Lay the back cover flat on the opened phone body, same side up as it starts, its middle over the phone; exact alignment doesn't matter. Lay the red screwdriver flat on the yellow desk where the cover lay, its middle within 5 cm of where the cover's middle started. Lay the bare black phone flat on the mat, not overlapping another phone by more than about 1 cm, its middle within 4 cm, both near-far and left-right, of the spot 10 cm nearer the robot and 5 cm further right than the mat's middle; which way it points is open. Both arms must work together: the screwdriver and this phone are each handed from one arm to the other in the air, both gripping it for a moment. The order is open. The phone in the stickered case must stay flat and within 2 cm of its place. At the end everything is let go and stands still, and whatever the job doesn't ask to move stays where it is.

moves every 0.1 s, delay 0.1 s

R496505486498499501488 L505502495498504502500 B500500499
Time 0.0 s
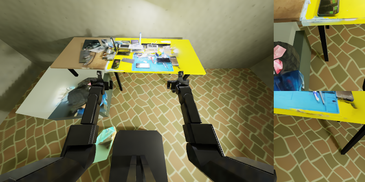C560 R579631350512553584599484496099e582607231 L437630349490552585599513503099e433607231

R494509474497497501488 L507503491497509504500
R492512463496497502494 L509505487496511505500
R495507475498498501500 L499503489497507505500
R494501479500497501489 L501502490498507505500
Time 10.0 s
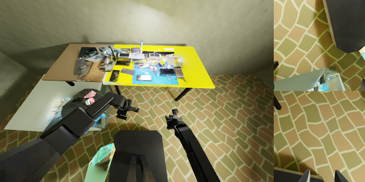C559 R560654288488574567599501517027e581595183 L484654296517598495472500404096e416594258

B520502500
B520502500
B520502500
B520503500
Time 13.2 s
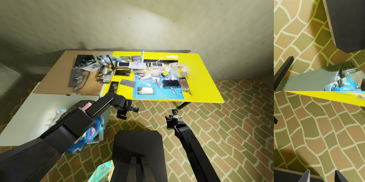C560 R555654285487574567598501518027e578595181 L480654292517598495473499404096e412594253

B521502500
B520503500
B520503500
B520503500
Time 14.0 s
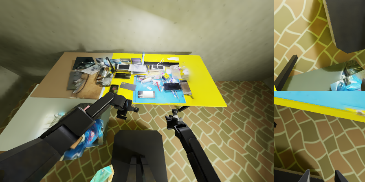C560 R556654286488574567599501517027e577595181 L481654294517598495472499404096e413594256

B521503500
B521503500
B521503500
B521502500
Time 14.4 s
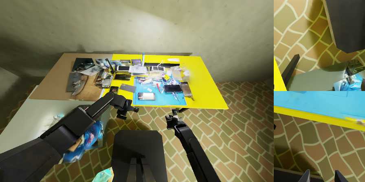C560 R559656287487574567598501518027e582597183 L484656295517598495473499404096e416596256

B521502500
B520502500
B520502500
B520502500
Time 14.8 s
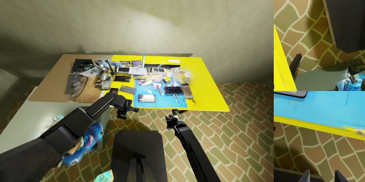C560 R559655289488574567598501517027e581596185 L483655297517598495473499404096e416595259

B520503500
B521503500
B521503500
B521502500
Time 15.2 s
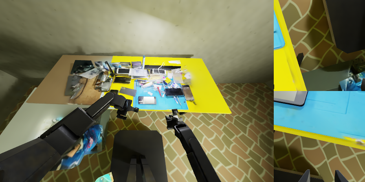C560 R557655284490574567599501515027e576597179 L482656294517598494470499405096e413595257

B521502500
B521502500
B521502500
B521503500
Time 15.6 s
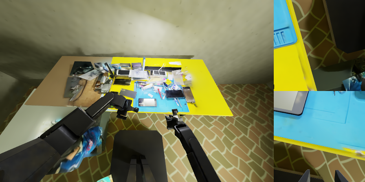C559 R563655287488574567599501517027e584596182 L487655295517598495472499404096e419595256

B520503500
B520503500
B520502500
B520502500
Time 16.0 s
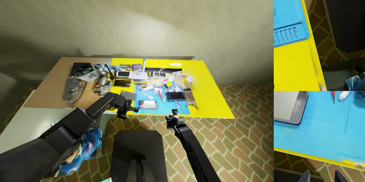C560 R564653286489574567599501516027e585594181 L489653295517598494471499404096e420593257

B521502500
B521502500
B521502500
B521503500
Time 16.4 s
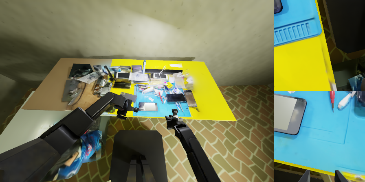C559 R559658286487574567598501518027e582599182 L483658293517598495474499404096e416598254

B521503500
B521503500
B521502500
B521502500
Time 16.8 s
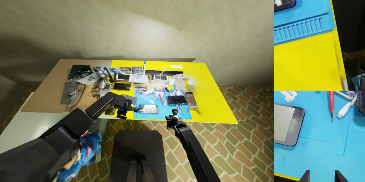C560 R558654286488574567599501516027e579595181 L483654294517598494472499404096e415594256

B520502500
B520502500
B520502500
B520503500
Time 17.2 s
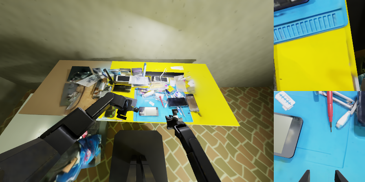C559 R558652288488574567599501517027e580593183 L483652295517598495472499404096e415592257

B521503500
B521503500
B521502500
B521502500
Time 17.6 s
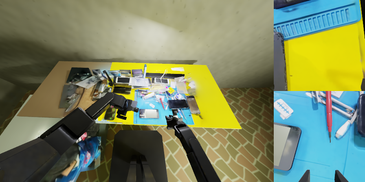C560 R556658288488574567598501517027e578599184 L481658296517598495473499404096e413598258

B521502500
B521502500
B521503500
B521503500
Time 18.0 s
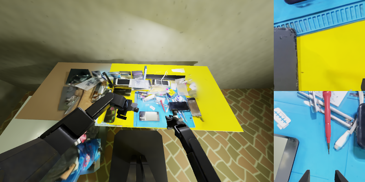C560 R558655290487574567598501518027e581596186 L483655297517598495474499404096e415595258

B520503500
B520502500
B520502500
B520502500
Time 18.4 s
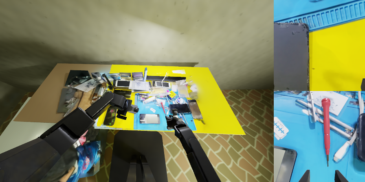C560 R558656286486574566598501519027e582597182 L483656292517598495474499403096e416596253

B521502500
B521502500
B521503500
B521503500
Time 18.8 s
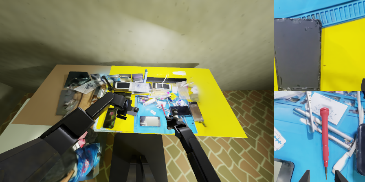C560 R559659290487574567598501518027e581600186 L483659297517598495473499404096e416598258

B521503500
B521502500
B516502500
B510501500
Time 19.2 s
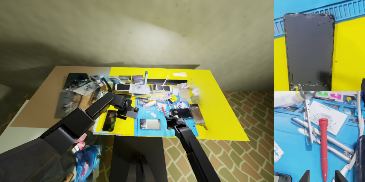C560 R558654288488574567598501517027e580595183 L483654296517598495473499404096e415594257

B506501500
hold
hold
hold
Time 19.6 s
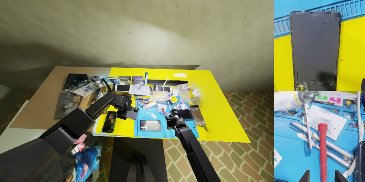C560 R559656285487574567598501518027e581597181 L483656292517598495473499404096e416596253

hold
R500510503 L502512501
R501517505500499499500 L505521501
R501523505 L505524498
R500519501 L503516499
R500517499 L500513500
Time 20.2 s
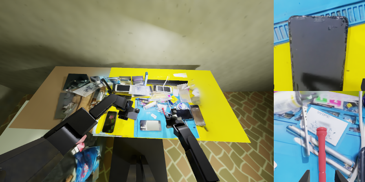C560 R559659287487572568598500518027e581598183 L485662292518598495473500404096e418597253

R500515500 L499512503
R500514501498499500500 L500511502
R499511500 L500507503
R499510500 L499506504
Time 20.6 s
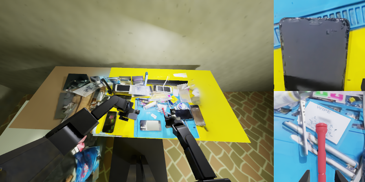C560 R559663288487573567598500519027e581599185 L486666291518598494473499404096e419597254

R499511500 L499507504
R499512500 L500508504
R499512500 L500508504
R499509499 L499505504
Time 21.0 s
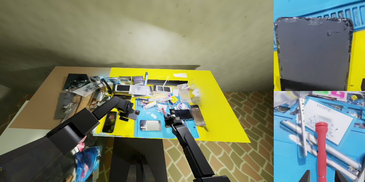C560 R559665289487573567598500519027e581600186 L486669291518598494473499404096e420597254

R499507498 L499502503
R499505498 L498501503
R499505498 L498501503
R499504498 L498501503
R499504498 L499501503
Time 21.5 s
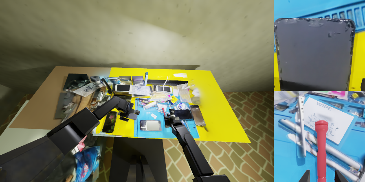C560 R559666288487573567598500519027e581600187 L486670291518598494473499404095e420597255

R499503499 L498501503
R499502500 L498501503
L498501503
L498501503
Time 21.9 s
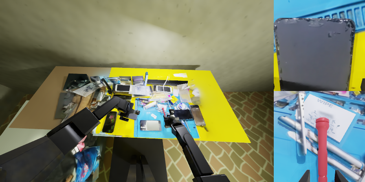C560 R559667288487574566598500519027e581600187 L486670291518598494473499404095e420597255

L498501503
L498501503
L498501503
L498501503
R500500500500500500494 L498501503500500501494
R500500500500500500494 L498501503500500501494
R500500500500500500488 L498501502500500501488
R500500500500500500488 L498501501500500501488
R500500500500500500490 L499501500500501501488
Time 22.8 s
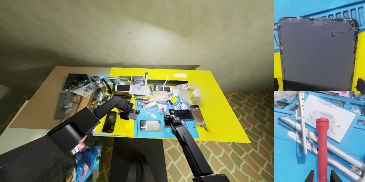C560 R559667288487574566598500519014e581600187 L486670292518598494473499404082e420597255

R500500500500500500493 L499501499500501500488
R500500500500500500495 L499501499500500500488
R500500500500500500495 L499501499500500500488
R500500500500500500504 L499501498499500500494
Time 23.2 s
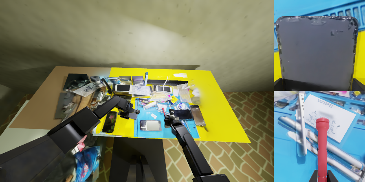C560 R559667288487574566598500519010e581600187 L486670293517598495473500404073e421597256

L499501498499500501494
R502482501 L507485498500500500494
R503464502 L515469498500500500504
R504463505503494500500 L530468497502497497500
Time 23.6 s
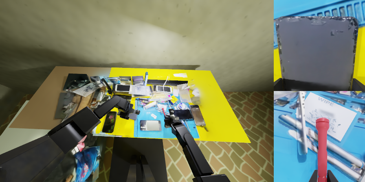C560 R558665288487576564598501520010e582600187 L485667292513599493473497404073e422597255

R507473505504488500500 L543478488502495495500
R511488502502490499500 L538489480500496496500
R507491502501489499500 L534493480500496497500
R502491503501487500500 L533494483500494497500
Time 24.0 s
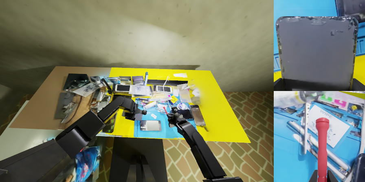C560 R560658288478575563594500533010e591597187 L496661289514599496478499402073e428602251

R502491505501489500500 L534494483500496496500
R507492506501489499500 L535494481500496496500
R502493504501486500500 L534494482501494498500
R504495503501488500500 L532495481500496497500
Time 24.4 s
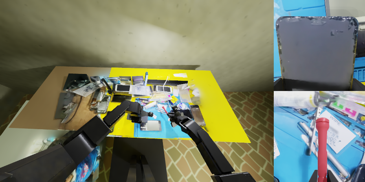C560 R560655289466574558587500550010e599594192 L507661284515599497486500401073e435605246

R508497503500489499500 L536494478499497496500
R504497501499487500500 L534494481500495498500
R505497502500489500500 L532494481499496498500
R507496504500488499500 L535496478499496497500
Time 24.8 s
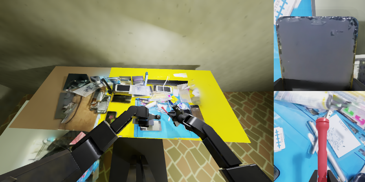C560 R561654290456574551576500565010e608591198 L518660277515599498492499400073e443608241

R504497501499486500500 L531500482500494498500
R506497503500489500500 L526500482499496497500e515503491
R509497504500489499500 L518506485e508501498
R505497501499484500500 L508511492
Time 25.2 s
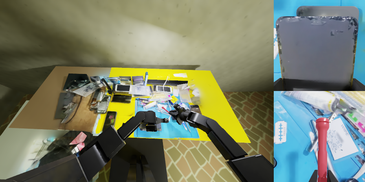C560 R562653290448574542563500578010e615587206 L528660272518598500498500400073e451610237

R508496504500483499500 L503515497
R511496506501486498500 L502513499
R507498502500490499500 L502509499
R505499500499487499500 L503503500
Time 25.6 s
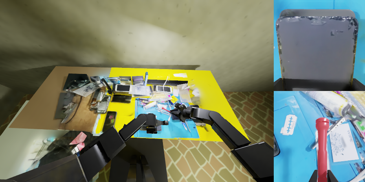C560 R563651291440574530544500590010e621583216 L529666269517598499498499400073e451610237

R506497502499483499500 L503499502
R510495507500483499500 L504497502
R511495507501483499500 L504497502
R509497503499483499500 L504497502e499499507
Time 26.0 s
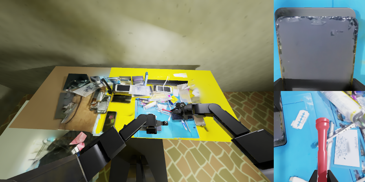C560 R564650292434574514521500598010e625580226 L529667269517599499498499400073e451610237

R508497503499483499500 L504497502e499499508
R506497504500490499500 L501497504
R504498502 L497499505
R500500497 L497500503
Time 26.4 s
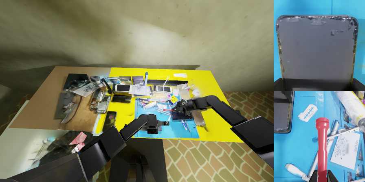C560 R567648294434575502502499600010e627577236 L530666269518598499498499400073e451609239

R500501497 L498499502
R500500497 L499499502
R500500497
R501500498 L498501501
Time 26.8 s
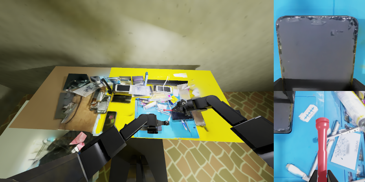C560 R566648293434575501502500600010e627576236 L531666270518598499498499400073e451609239

R501501498 L498501500
R501500498 L498501500
L498501500
L498501500
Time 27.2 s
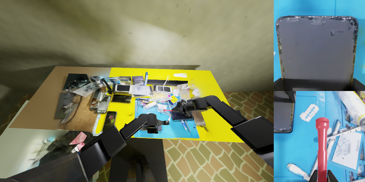C560 R567649293434575501502500600010e627576236 L531666270518598499498499400073e451609239

hold
hold
hold
hold
L500500499500500500514
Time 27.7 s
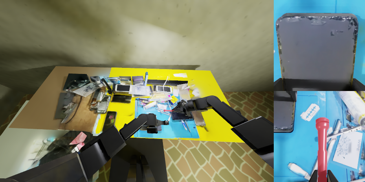C560 R567649293434575501502500600010e627576236 L530666270518598499498499400073e451609239

L500500499500500500514
L500500499500500500511
hold
hold
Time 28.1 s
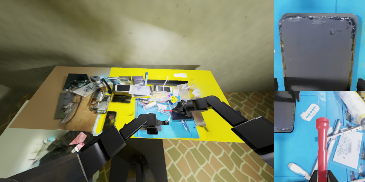C560 R567649293434575501502500600010e627576236 L530666270518598499499499400087e451609239

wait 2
L493487501
L487473503
L489475505
L488479513501499489494
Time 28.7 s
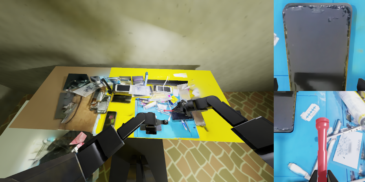C560 R567649293434575501502500600010e627576236 L527661271517599499498499400087e447609239

L483481516499500482494
R485501500 L469484526501498484488
R470502499 L470484529502498484488
R466501498 L482484524502499488488
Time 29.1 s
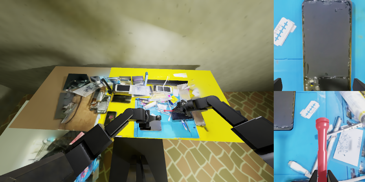C560 R567649293436577501503501600010e626577236 L520654275539592496497497400074e435607239

R458499497501499504500 L481485523501499489488
R461499499 L483483523501499484488
R467498500 L479488524502498490488
R462498499501499503500 L476488523501498490488
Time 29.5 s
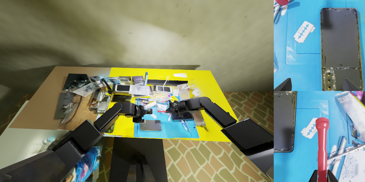C560 R554651292436577500502502600010e620583235 L514649282556582497497498400054e425603241

R462500499 L482484522500500484488
R464499498 L479490522501499490489
R462498497501499503500 L483500517500497498494
R466500497 L497501505
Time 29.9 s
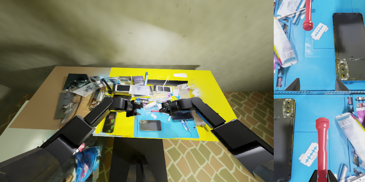C560 R543651292435576501503501600010e614589236 L507643289569572498497500400037e417599243

R465499496 L501501501
R473498496 L502501501
R479498497 L501501501
R482500498
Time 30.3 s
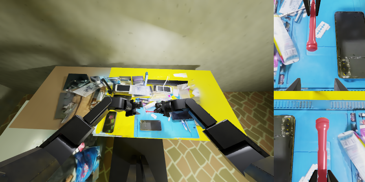C560 R534651292435576501503501600010e609593236 L507644290569572498498499400036e416599244

R480499497 L502500501
R479498497
R483498497
R485498498
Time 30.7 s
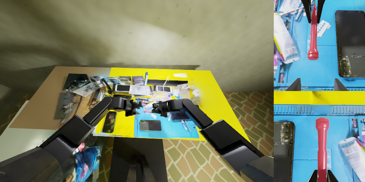C560 R529652291435576501503501600010e606595236 L506644290569572498498499400036e416599244

R485497498
R484497498 L502499500
R485498498 L502499500
R488497498 L502500500
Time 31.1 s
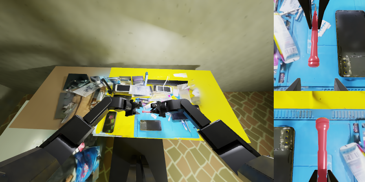C560 R527652291435576501503501600010e604596237 L506644290569572498498499400036e416599244

R491497498 L502500500
R494498499
R493497499
R494498499
R494498499
R494498499
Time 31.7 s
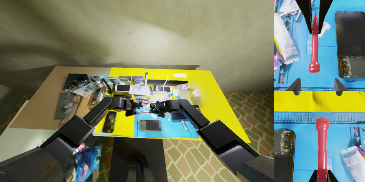C560 R525652291435576501503501600010e603597237 L506644290569572498498499400036e416599244

R496499499
hold
hold
hold
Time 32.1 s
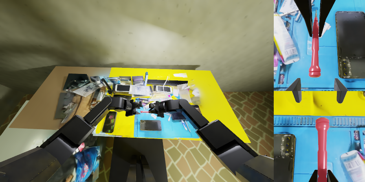C560 R524652291434575501502500600010e603597237 L507644290569572498498499400036e417599244

L507506501
L513511502
L516513502
L513511502
L508509502
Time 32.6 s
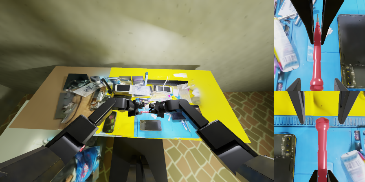C560 R524652291434575501502501600010e603597237 L511647291570571498499499400036e420601244

L506508502
L506506501
L504504501
L504504501
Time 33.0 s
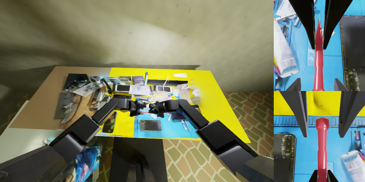C560 R524652291434575501502501600010e603597237 L514650291570571498499498400036e423601246

L504505501
L506505500
L505504500
L502502500
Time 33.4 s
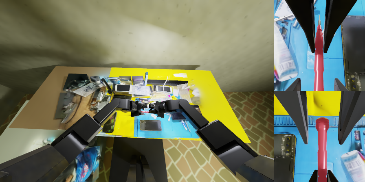C560 R524652291434575501502500600010e603597237 L515652291570571498499498400036e424602246

hold
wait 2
L500500501501500501494
L500500501501500501494
L500499500501500500488
